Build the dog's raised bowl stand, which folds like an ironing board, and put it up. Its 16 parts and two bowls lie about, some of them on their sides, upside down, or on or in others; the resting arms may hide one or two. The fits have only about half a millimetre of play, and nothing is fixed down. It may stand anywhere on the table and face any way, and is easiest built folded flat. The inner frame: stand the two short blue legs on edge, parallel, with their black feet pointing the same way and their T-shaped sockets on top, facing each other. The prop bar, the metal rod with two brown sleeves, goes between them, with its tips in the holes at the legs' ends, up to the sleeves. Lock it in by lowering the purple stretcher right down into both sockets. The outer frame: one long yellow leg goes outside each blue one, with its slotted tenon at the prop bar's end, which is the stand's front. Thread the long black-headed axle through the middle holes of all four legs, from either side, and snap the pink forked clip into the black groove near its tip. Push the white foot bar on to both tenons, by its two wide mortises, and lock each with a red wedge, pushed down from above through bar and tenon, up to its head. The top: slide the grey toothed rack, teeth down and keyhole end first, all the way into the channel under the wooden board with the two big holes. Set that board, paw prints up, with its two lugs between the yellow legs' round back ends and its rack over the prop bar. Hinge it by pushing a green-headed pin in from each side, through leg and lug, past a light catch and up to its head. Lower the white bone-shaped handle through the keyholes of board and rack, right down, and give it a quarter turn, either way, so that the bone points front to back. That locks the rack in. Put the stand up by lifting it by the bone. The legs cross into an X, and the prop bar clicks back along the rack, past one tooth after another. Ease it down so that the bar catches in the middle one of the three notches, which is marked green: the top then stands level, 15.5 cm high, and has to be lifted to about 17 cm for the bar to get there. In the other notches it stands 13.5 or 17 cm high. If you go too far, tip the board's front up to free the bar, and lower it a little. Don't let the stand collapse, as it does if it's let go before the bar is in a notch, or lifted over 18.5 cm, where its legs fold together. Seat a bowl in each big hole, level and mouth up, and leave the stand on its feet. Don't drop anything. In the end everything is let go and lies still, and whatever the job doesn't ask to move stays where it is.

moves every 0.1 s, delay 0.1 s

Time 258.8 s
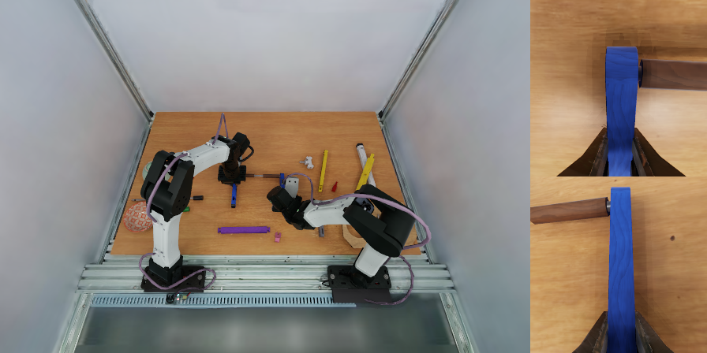C559 R517713351490571570599516497014 L471713363500600500600500498014

L506500498
L504500498
L502499498
R498499501 L501499498
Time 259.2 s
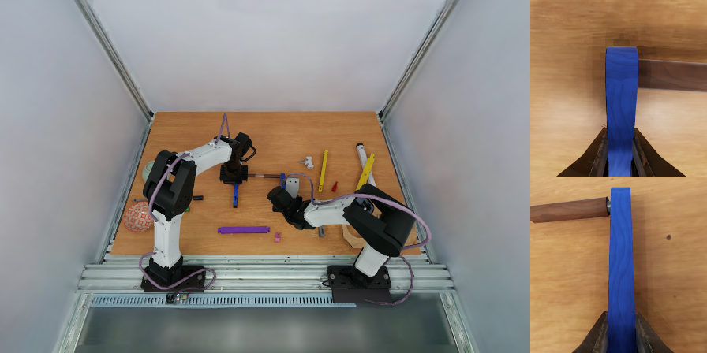C559 R518713351491571570599515496014 L472714363500600501600500499014

R498499501 L501499498
R498499501 L501499498
R498499501 L501499498
R498499501
R498499501
